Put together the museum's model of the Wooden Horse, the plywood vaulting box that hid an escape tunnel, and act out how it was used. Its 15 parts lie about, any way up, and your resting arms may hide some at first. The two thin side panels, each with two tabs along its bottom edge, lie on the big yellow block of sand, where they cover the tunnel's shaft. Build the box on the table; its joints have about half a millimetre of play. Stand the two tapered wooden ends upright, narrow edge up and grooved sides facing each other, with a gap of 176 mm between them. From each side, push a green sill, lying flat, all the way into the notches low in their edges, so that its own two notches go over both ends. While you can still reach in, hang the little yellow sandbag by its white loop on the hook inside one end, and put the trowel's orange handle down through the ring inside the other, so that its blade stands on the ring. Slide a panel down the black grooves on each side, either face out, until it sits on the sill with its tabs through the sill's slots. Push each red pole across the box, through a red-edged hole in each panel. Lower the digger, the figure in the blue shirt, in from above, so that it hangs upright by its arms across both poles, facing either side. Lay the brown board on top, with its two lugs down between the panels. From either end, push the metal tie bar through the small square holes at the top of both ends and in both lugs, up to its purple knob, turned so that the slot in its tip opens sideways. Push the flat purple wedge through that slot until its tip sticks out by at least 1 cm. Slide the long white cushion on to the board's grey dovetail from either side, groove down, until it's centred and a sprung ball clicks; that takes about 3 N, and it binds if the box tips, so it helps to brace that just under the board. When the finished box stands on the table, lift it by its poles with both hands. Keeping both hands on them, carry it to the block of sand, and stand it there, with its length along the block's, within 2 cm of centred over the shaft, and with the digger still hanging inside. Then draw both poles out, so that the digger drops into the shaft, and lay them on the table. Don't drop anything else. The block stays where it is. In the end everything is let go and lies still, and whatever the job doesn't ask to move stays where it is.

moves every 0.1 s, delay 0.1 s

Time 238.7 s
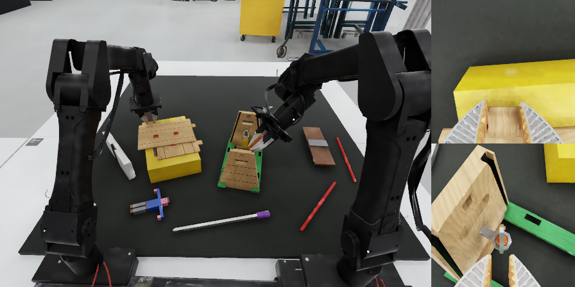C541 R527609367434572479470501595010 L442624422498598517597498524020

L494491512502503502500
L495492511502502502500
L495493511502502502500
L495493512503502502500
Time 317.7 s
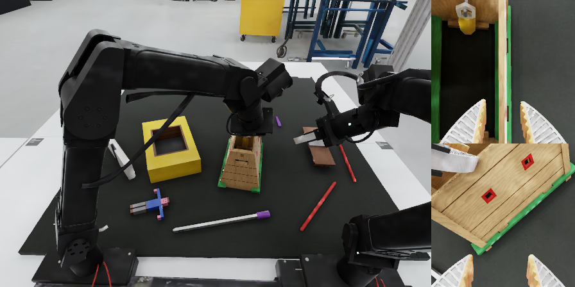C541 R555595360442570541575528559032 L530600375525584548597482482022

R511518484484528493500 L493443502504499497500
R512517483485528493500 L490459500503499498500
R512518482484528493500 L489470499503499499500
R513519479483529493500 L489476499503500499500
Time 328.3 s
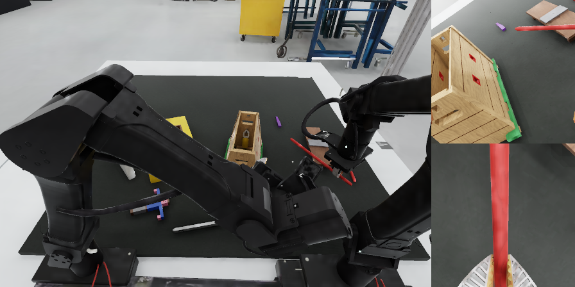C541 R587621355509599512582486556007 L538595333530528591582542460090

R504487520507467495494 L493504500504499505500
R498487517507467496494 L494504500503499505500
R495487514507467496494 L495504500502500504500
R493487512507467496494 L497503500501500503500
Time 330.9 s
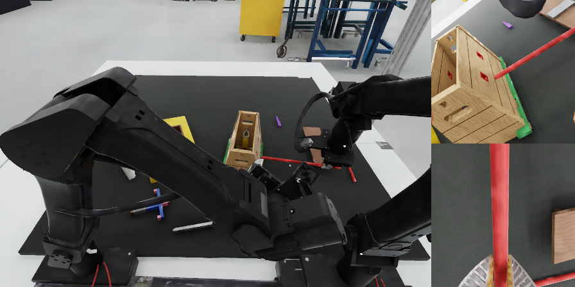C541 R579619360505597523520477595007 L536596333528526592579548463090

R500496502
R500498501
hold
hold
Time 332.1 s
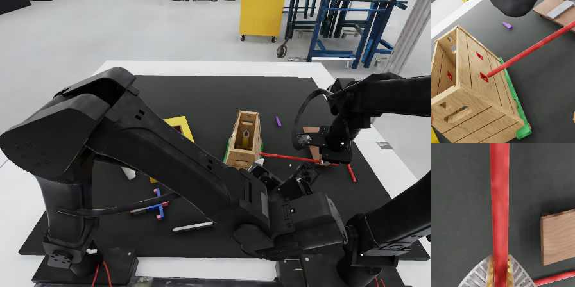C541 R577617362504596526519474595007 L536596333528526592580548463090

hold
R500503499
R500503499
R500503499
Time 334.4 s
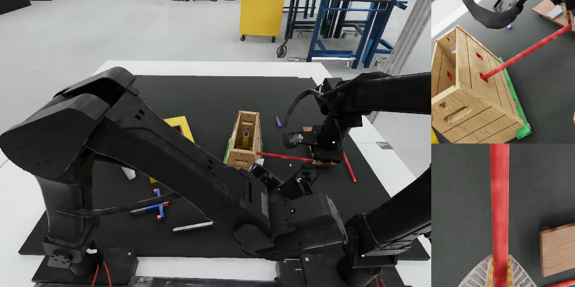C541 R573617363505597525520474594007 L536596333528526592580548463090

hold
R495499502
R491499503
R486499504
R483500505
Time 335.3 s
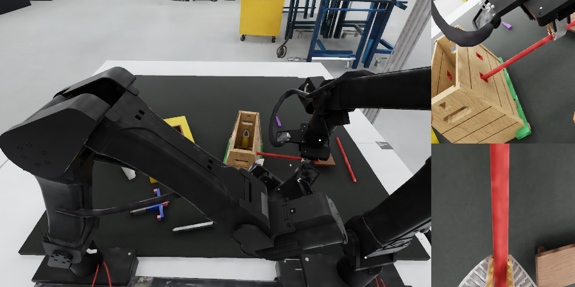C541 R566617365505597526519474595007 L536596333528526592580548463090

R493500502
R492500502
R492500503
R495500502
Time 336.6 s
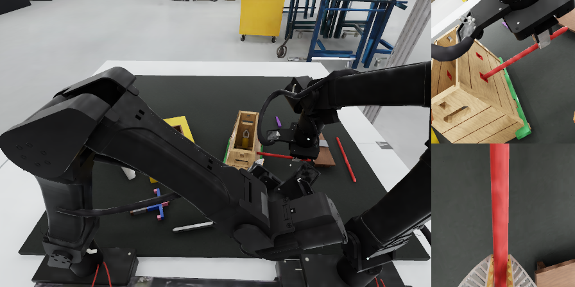C541 R559617366505597526520474594007 L537596333528526592580548463090

R491500503
R494500502
R495500502
R494499502
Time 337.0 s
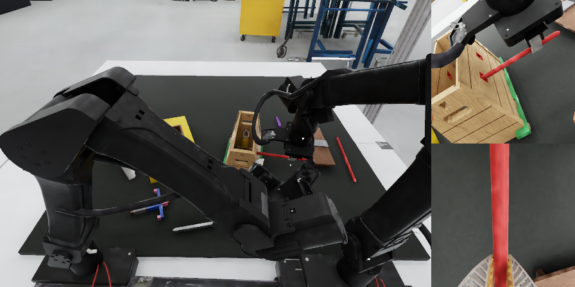C541 R556617367505597526520474595007 L537596333528526592580548463090

R494500502
R495500502500500501494
R496500501
R497500501
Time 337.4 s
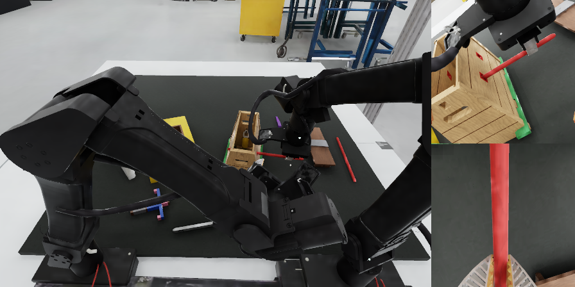C541 R555617367505597526520474594007 L537596333528526592580548463090

R498500501
hold
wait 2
R495500501500500500509
R490500502500501500500
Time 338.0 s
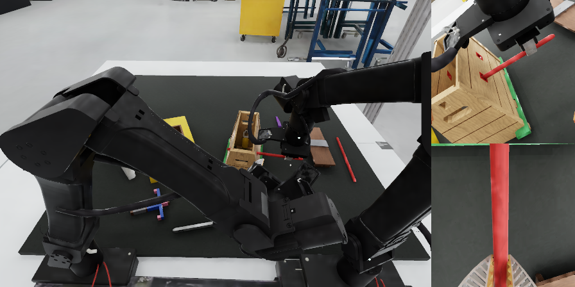C541 R554617367505597526520474594007 L537596333528526592580548463090

R485500503
R484499503
R484499503
R484500503
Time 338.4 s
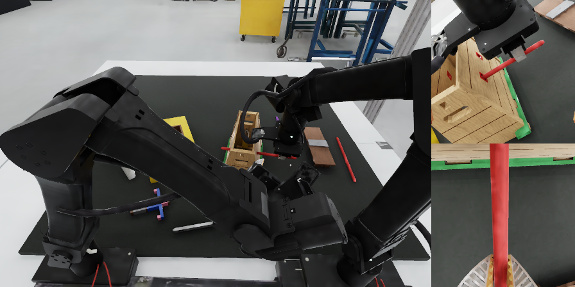C541 R549617368504597526519474595007 L537596333528526592580548463090

R485500503
R487500502
R492500501
R494500501
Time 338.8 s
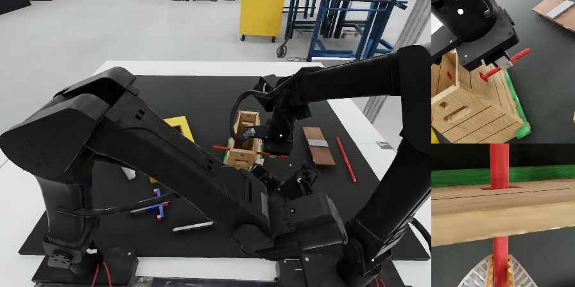C541 R543617370503596526520474595007 L537596333528526592580548463090

R495500501
R494500501
R495500501
R495500501500500500500
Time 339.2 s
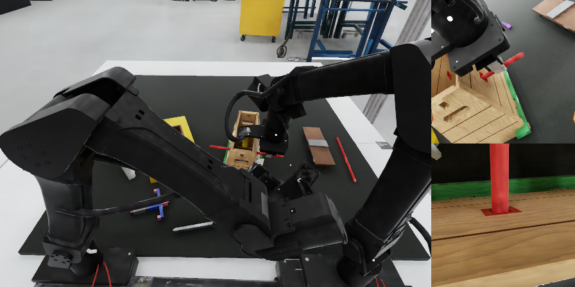C541 R541617370504597526520474594007 L537596333528526592580548463090

R496500501
R497500500
R498500500
hold
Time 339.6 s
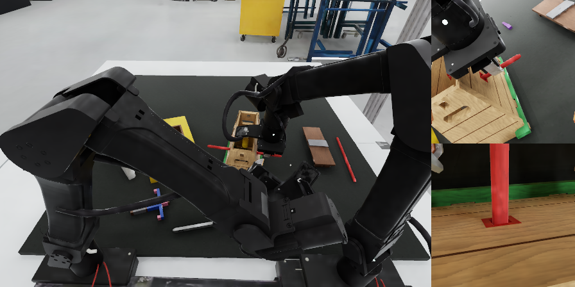C541 R539617370504597526520474594007 L537596333528526592580548463090

hold
hold
R500500500500500499519
R500500500499500499519
R500499498499500499511
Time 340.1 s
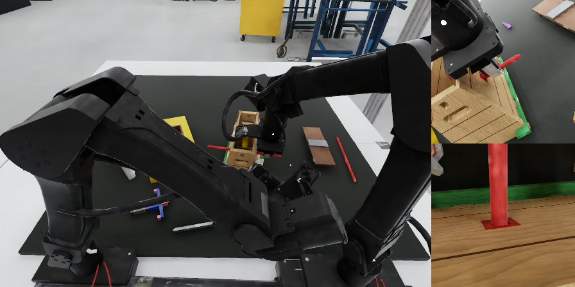C541 R539617371503596526520474594020 L537596333528526592580548463090

R500498496
R501498495
R502497496
R503498496
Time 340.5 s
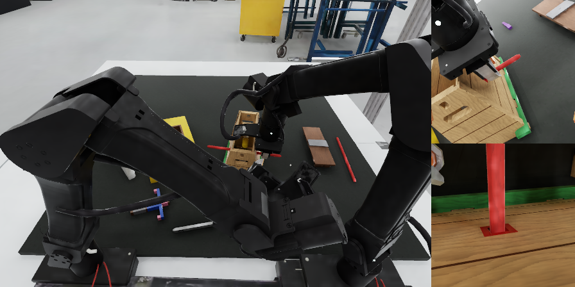C541 R538616371503596526520474594025 L537596333528526592580548463090

R503499496
R503499496
R503499496
R503499497
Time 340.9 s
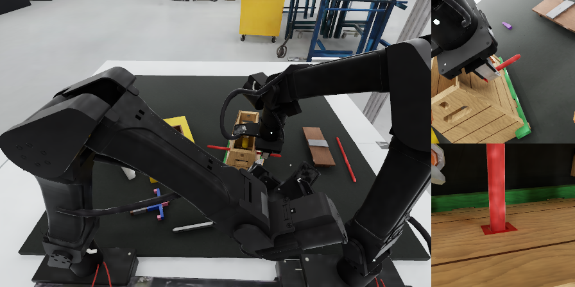C541 R538616371503597526520474594025 L537596333528526592580548463090

R502499498
R502499499
hold
hold
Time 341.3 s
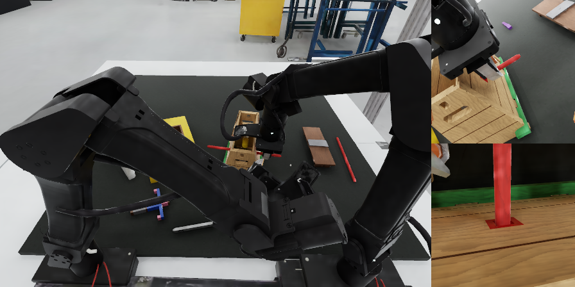C541 R539616370504597525520475595025 L537596333528526592580548463090

hold
R501492496
R502486493499500500500
R501477491
R499469492
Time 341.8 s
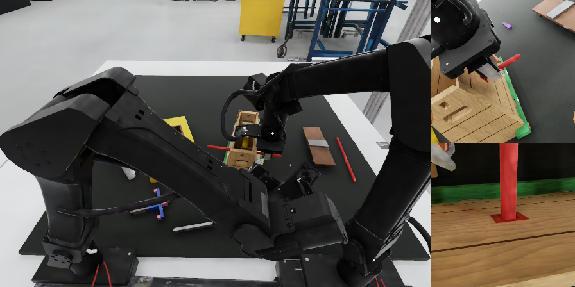C541 R539615369505597523520476595025 L537596333528526592580548463090

R498471492
R499478492501500501500
R510483493499506501506
R520484494498512502506
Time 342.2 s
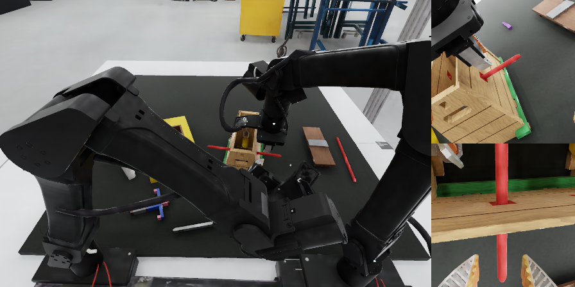C541 R538608368504597524519475595025 L537596333528526592580548463090

R531479499499519504500
R539476501499524505500
R542481502499526506500
R541488501498526507500
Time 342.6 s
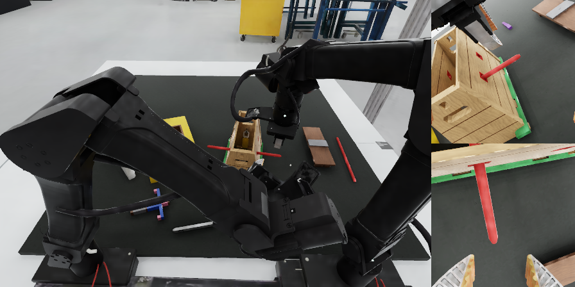C541 R547603369508597522536477590030 L537596333528526592580548463090

R540499500497527508500
R538506501498527509500
R537509501498526509500
R537513499498526509500
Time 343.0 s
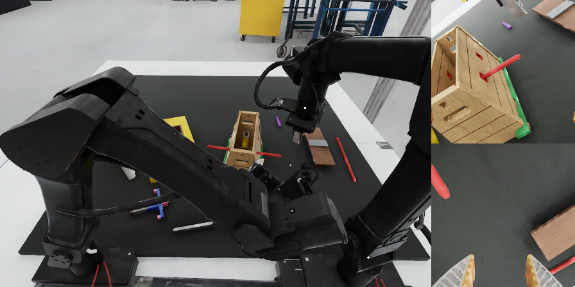C541 R562602371510598518561479577030 L537596333528526592580548463090

R537517498497526508500
R536521498496526508500
R536523500496526509500
R536526501496526509500
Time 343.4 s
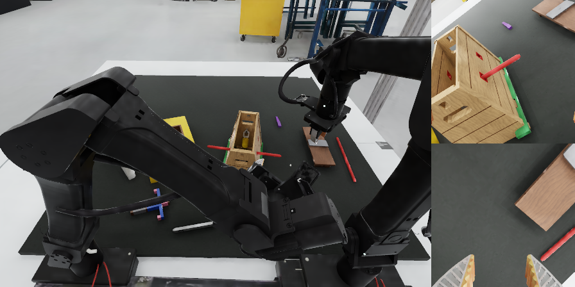C541 R575603371510598514580483558030 L537596333528526592580548463090

R536527502496527509500
R535525503497527509500
R536524504497527509500
R537521506498527509500
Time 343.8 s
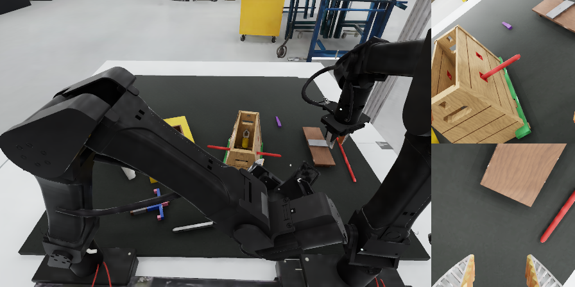C541 R589609371509599507594490534030 L537596333528526592580548463090

R537518509499527508500
R537516510500527508500
R536518510501525507500
R534518509501523507500
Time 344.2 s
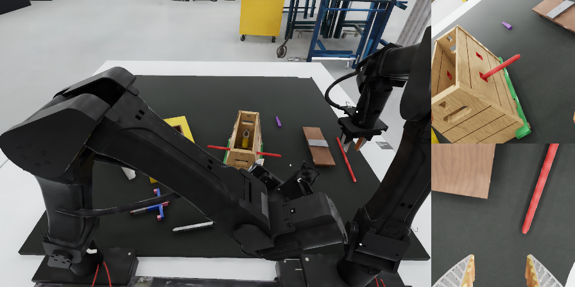C541 R600613372506600501599494510030 L537596333528526592580548463090

R523515508502517506500
R515518509503512505500
R510520509503509504500
R508521509503507504500
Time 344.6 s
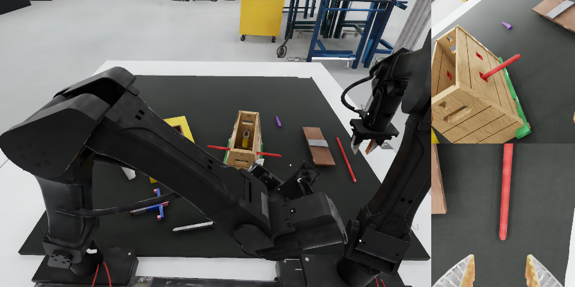C541 R610618373503600500600497491030 L537596333528526592580548463090

R506522506502505504500
R503521504502504504500
R501521502502503504500
R499523500501502504500
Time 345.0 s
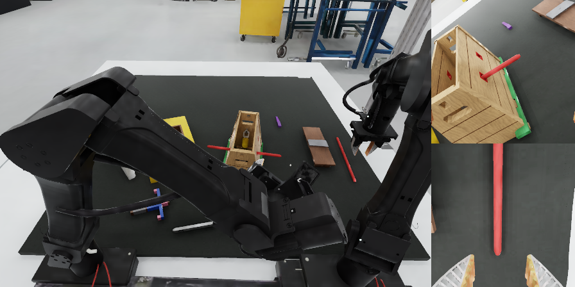C541 R612620375503600501599497488030 L537596333528526592580548463090

R498524497499502504500
R497525494498502505500
R496524493498502505500
R496523492498502505500
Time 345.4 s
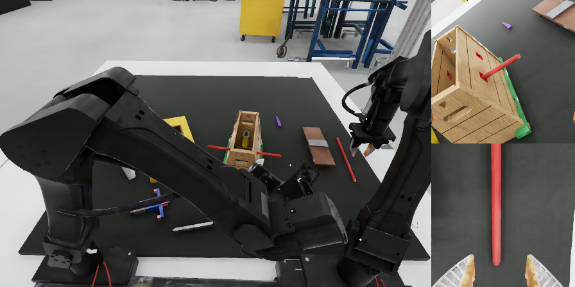C541 R612623376504600502599497487030 L537596333528526592580548463090

R496520493498502505500
R497517494498502505500
R497516494499502505500
R497515494499502505500
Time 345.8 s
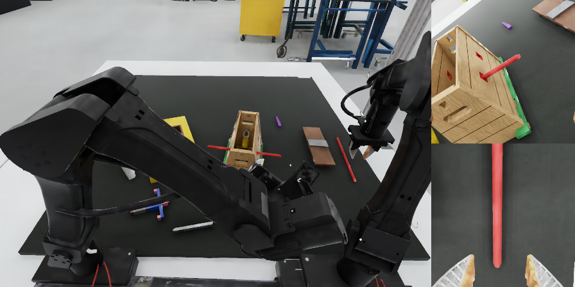C541 R612625376503600502599497487030 L537596333528526592580548463090

R497515494499502505500
R497513495499502504500
R498508498
R498503500
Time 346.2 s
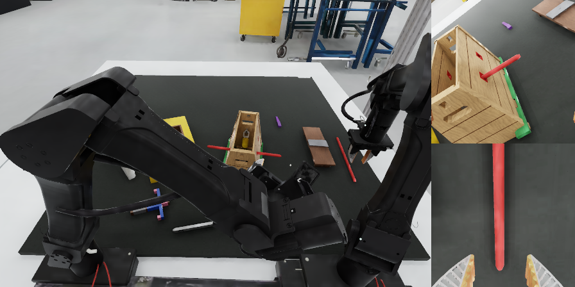C541 R612628374500600500599500486030 L537596333528526592580548463090

hold
hold
hold
hold
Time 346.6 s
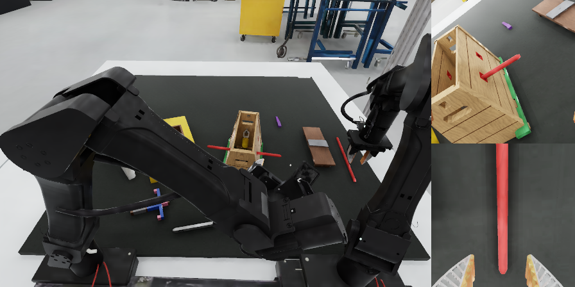C541 R611629374499600501599501485030 L537596333528526592580548463090

R502505500
R504511501500500498500
R503518501
R503520501
R503518502
R503514503
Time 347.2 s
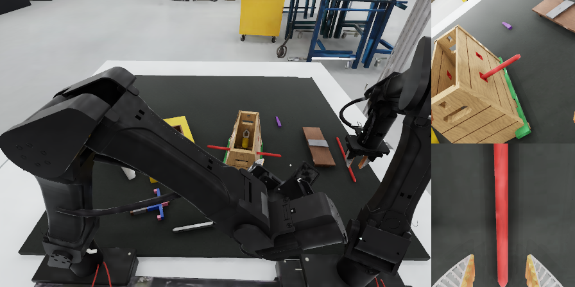C541 R611634374499600500599501485030 L537596333528526592580548463090

R503511503
R503510502
R502510501
R502508501
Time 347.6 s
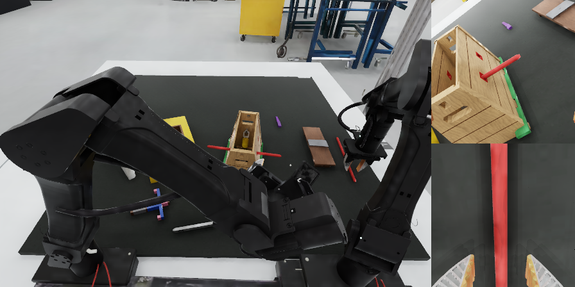C541 R611637374499600501599501485030 L537596333528526592580548463090

R501508500
R501508499498500499500
R501506498
R501504499
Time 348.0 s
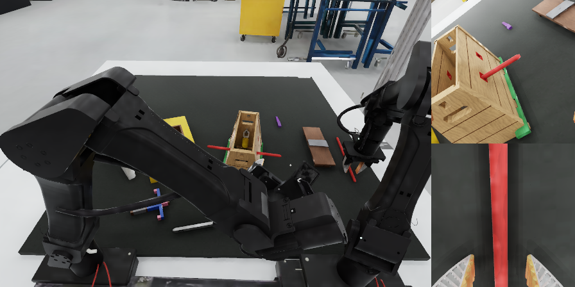C541 R611639374499600501599501485030 L537596333528526592580548463090

R501502500
R501502500
R501502500
R501502500
R501502500
R501502500
R502502500499499499469
R501502500499499499469
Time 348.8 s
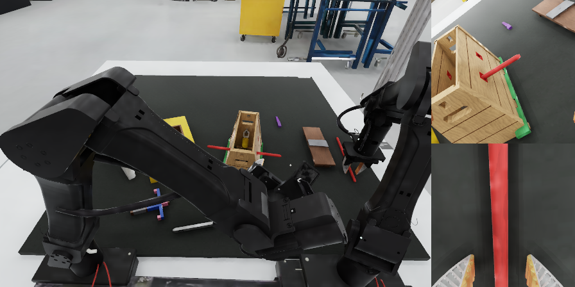C541 R611640374499600501599501484021 L537596333528526592580548463090

R501502500499499499488
R501502500499499499494
R501502500499499499494
R501502500499499499494
R501501500
R500501500
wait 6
R499492496498499500494 L502497504504501503500
R498482493497499501494 L504494507509502506500
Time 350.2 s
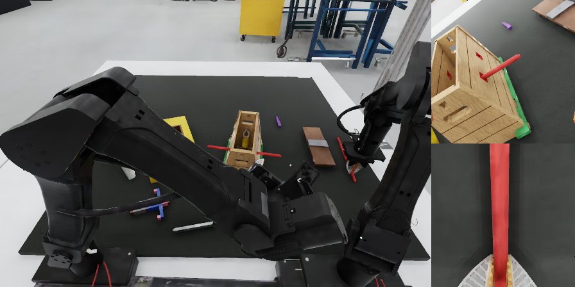C541 R611640374499600501599501484007 L537596333528526592579548462090

R498469494497498500494 L504493512513502511500
R498456494497498500494 L501494516517501514500
R498450498499493498494 L499493520519500516500
R498447502503489496494 L497493523520500517500
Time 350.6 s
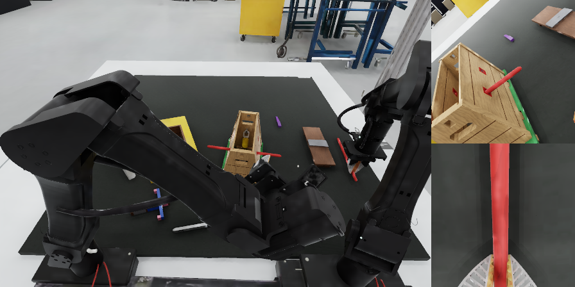C541 R611637372497600497599502484007 L539594334531519593573558464090

R496452504505482494494 L497497522520500518500
R492459505506476493494 L497498520519501517500
R489465505505471492494 L500507518517501515500
R487469504505469492494 L501515516515501513500
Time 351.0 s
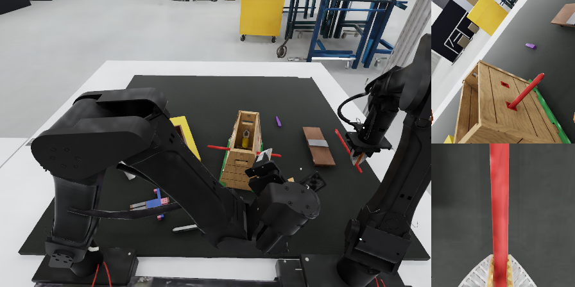C541 R610628374500600500600500498007 L539596340530508595560577475090

R487472501505469493494 L507526512511501510500
R486475499504469493494 L509533508507502507500
R490479499504476494494 L510522504504502503500
R490479501505475493494 L512512503502503499500
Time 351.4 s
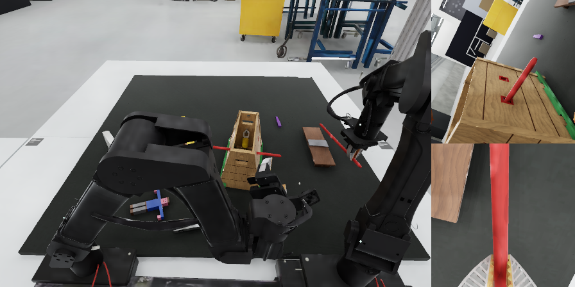C541 R606624374503600503597496524007 L539607343527502596547587484090

R489478502505474493494 L512506503501502497500
R487476504507471492494 L510505503501502497500
R487475506508469492494 L507506503
R486478506508468493494 L504503503
